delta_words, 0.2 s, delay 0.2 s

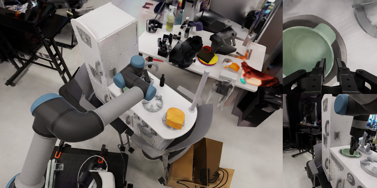R -57 1001 736, -11 99 5, 24 7 -97, 17. Camera 1304, -1 81 58, 100 1 0

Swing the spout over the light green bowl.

R right 4 up 18 tipaway 0
